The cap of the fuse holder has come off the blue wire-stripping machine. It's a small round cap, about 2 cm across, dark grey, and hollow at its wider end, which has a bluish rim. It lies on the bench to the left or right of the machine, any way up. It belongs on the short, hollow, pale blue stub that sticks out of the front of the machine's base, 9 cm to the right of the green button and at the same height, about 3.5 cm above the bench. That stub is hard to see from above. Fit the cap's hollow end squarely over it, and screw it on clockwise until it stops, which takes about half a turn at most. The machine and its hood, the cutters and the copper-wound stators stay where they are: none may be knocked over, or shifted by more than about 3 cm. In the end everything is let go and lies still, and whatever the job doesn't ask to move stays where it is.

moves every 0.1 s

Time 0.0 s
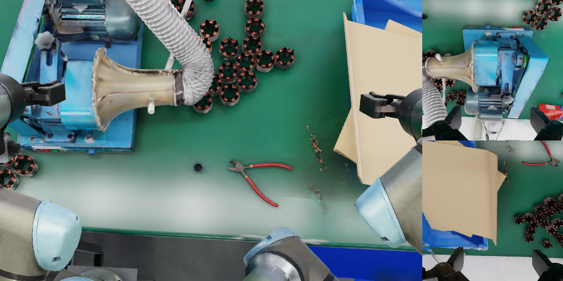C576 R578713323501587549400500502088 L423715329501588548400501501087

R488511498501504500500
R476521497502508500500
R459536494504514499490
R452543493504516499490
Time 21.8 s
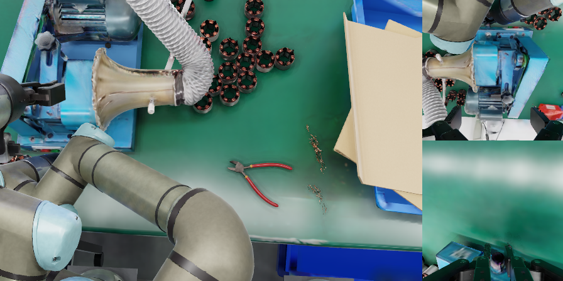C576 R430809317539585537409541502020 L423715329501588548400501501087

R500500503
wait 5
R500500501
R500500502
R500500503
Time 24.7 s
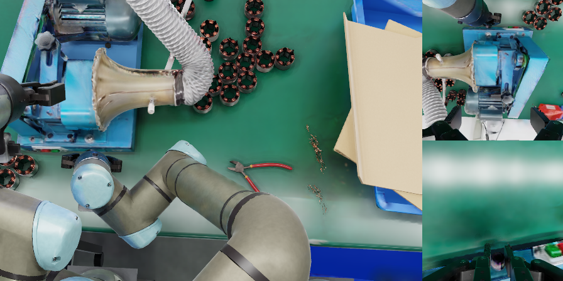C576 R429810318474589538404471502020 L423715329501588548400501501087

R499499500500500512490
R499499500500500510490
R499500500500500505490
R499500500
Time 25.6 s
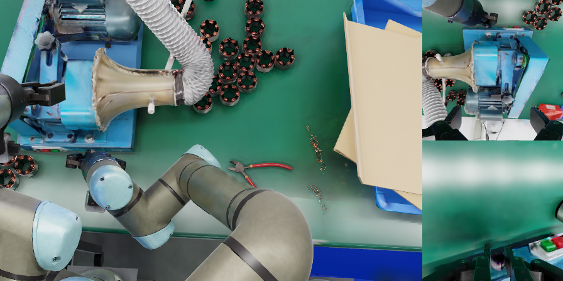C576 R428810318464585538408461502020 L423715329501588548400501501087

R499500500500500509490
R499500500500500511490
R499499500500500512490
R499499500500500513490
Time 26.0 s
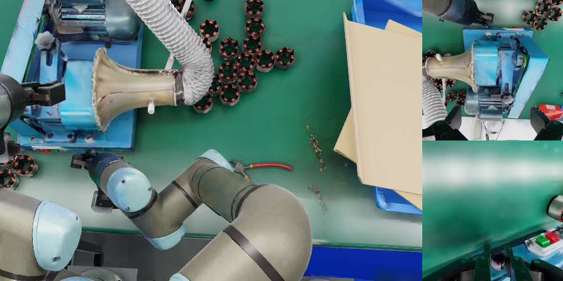C576 R428809318453580539414449502020 L423715329501588548400501501087

R499500500500500513490
R499500500500500513490
R499500500500500513490
R499499500499500513490
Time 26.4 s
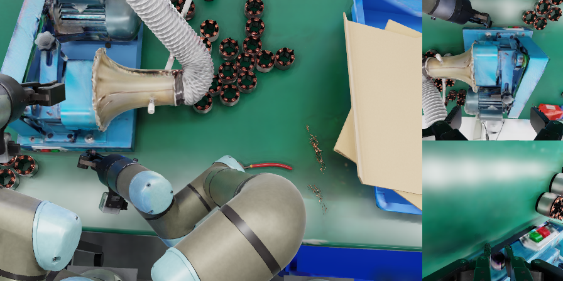C576 R428809319441571539424435502020 L423715329501588548400501501087

R499500500499500513490
R499499500500500513490
R500500500500500500490
R500500500500500500490
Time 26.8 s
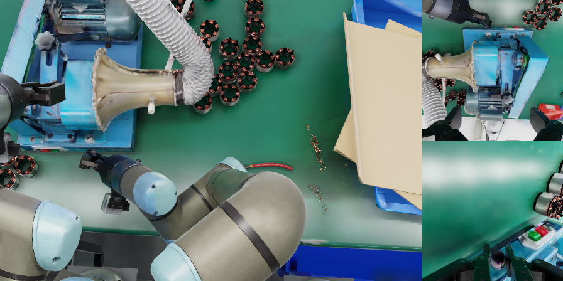C576 R428809318441570539424435502021 L423715329501588548400501501087

R497502502
R500500499
R498501500
R499500499
R500499499
R501499498
R498494498
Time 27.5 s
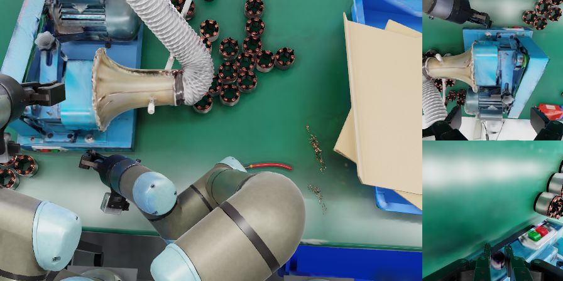C576 R428809318441570539424435502020 L423715329501588548400501501087

R498494498500500500524
R498495499500500500524
R498495499501499501524
R499497498500499501515
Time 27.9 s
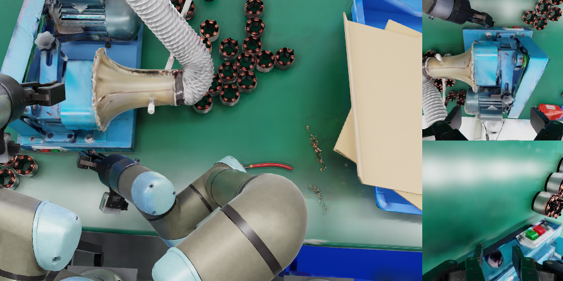C576 R428808318441570540424435502042 L423715329501588548400501501087

R499499498
hold
hold
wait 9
R501501500500501495500
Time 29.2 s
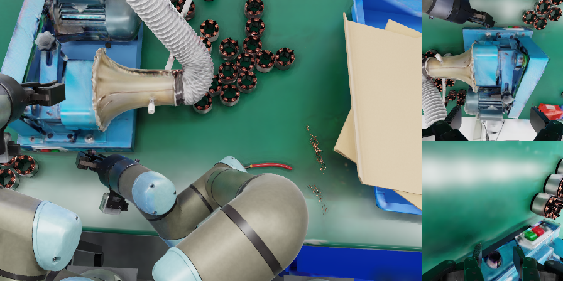C576 R428808318441570539424435502044 L423715329501588548400501501087

R501503501500501491500
R501503501500500484493
R501504502500500480493
R500503501500500477490
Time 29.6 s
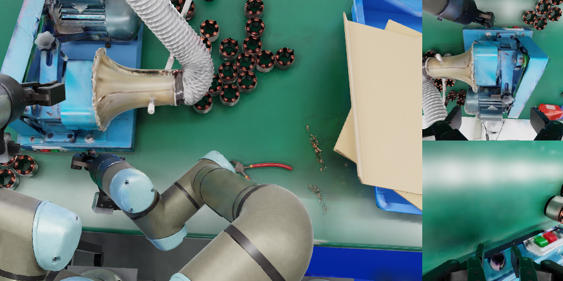C576 R428809318456581539412452502037 L423715329501588548400501501087

R501504502500500476500
R501502501500500477500
R501500501501500476500
R501499501501500477500
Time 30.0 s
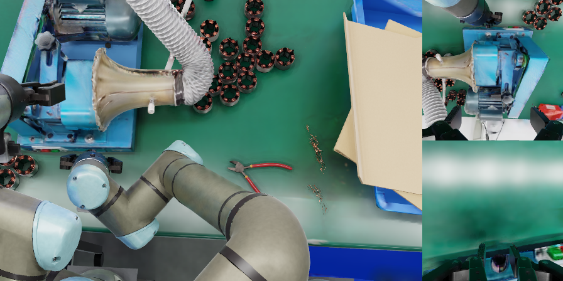C576 R429810318482591538402480502034 L423715329501588548400501501087

R501500502500500476500
R502501501500500480494
R501501501500500483494
R501501500500500491494
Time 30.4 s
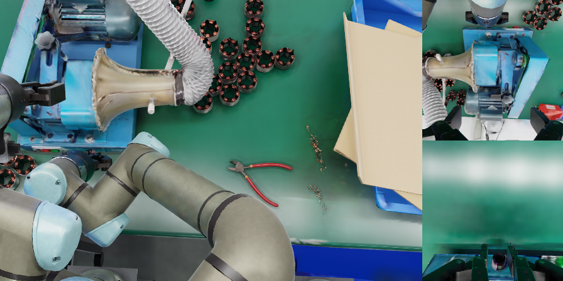C576 R429809318504592538400504502028 L423715329501588548400501501087

R500502501500500496500
hold
hold
hold
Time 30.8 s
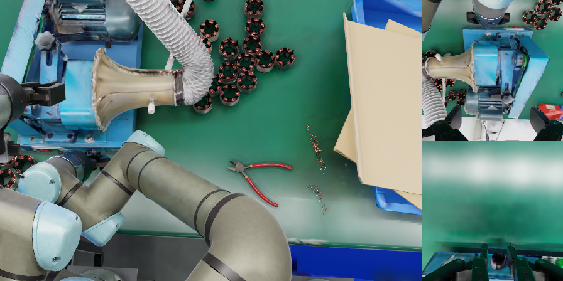C576 R429809319506592538400505502028 L423715329501588548400501501087

hold
hold
hold
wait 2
R500499500500500501495
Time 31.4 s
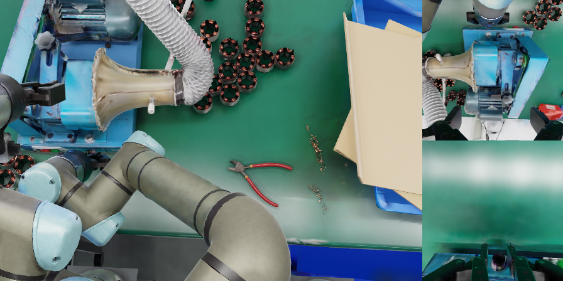C576 R429810319506592538400506502027 L423715329501588548400501501087

R499499500500500502495
R499499500500500503494
R499498501500500503500
R500498500500500503500
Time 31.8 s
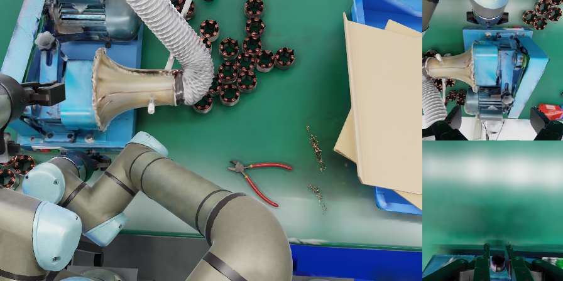C576 R429810318503592538400503502022 L423715329501588548400501501087

R500498501500500503500
R500498501500501503479
R500499501500500503479
R500499501501500504480
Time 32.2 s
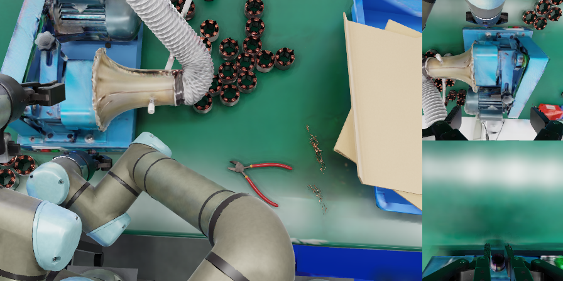C576 R429810318501593538400500502020 L423715329501588548400501501087

R500499501501500505490
R500499501500501506490
R500499500500501507490
R500499500500500505490
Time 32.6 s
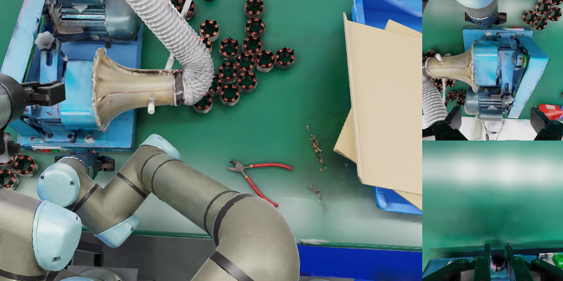C576 R429810318494592538400493503020 L423715329501588548400501501087

hold
hold
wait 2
R500500500
R500500500500500502490
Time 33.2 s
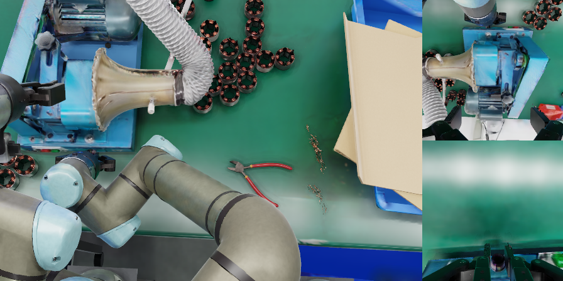C576 R429810318493592538400492502020 L423715329501588548400501501087

R500500500500500505490
R500500500500500508490
R500500500500500507490
R500500500500500506490
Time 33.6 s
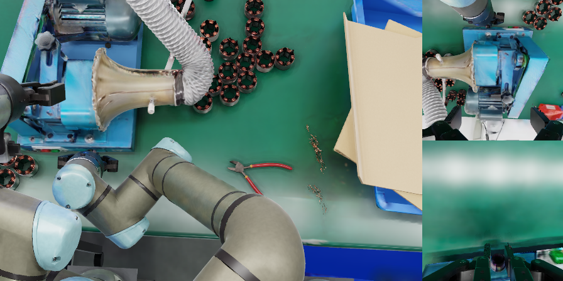C576 R429810318486591539401484502020 L423715329501588548400501501087

R500500500500500506490
R500500500500500507490
R500500500500500508490
R500500500500500508490
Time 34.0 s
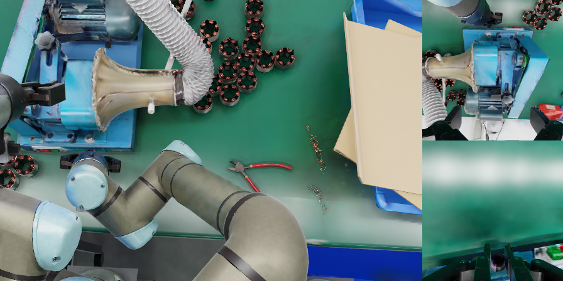C576 R429810318478590539403476502020 L423715329501588548400501501087

R500500500500500506490
R500500500500500503490
R500500500500500501517
R500500500500500501517
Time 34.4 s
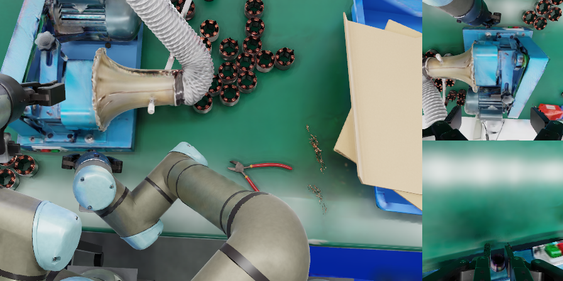C576 R429810318475589539404472502024 L423715329501588548400501501087

R500500500500500501517
R500500500500500500509
hold
hold
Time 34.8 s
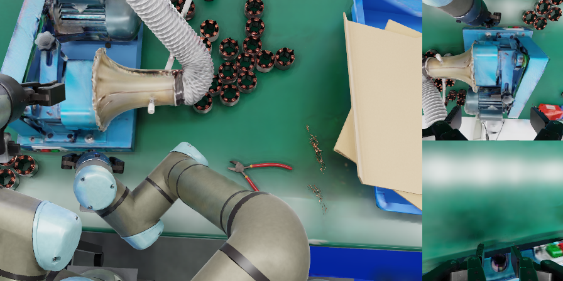C576 R429810318475589539404472502037 L423715329501588548400501501087

hold
hold
R501495496500500500508
R502491492500500500508
R504489489500500500508
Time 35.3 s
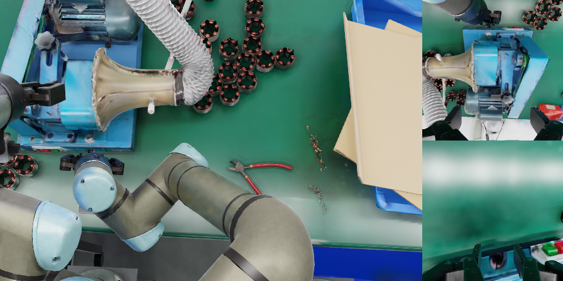C576 R429808317475588539404471502045 L423715329501588548400501501087

R505489490500500500514
R506488491499500500513
R506487492499500500513
R506487492
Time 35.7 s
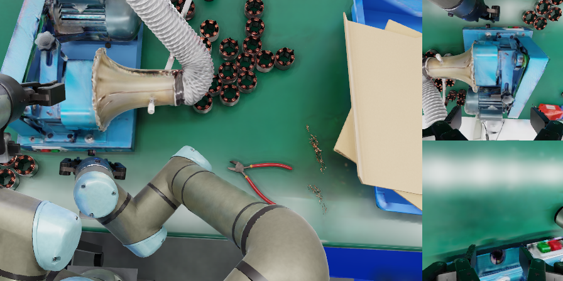C576 R430803314474589538404471502059 L423715329501588548400501501087

R506488492
R505487493
R505487494
R505485495
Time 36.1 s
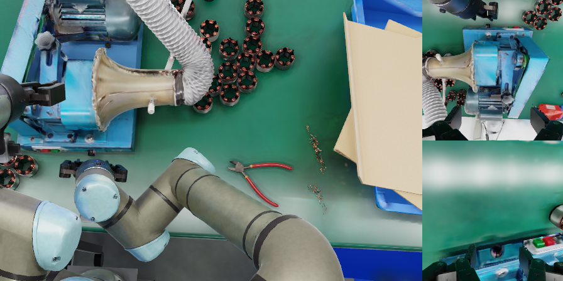C576 R432798311474589538404471502059 L423715329501588548400501501087

R505488495
R503488497
R503489498
R501491499
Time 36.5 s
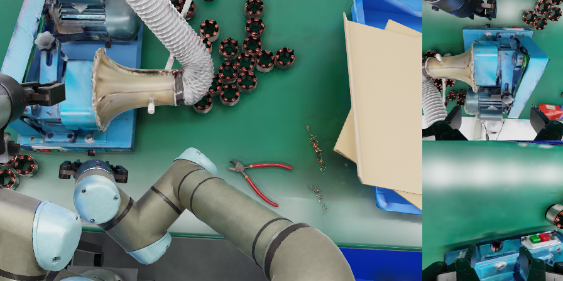C576 R433794310474589538404471502059 L423715329501588548400501501087

R501496499
hold
hold
hold
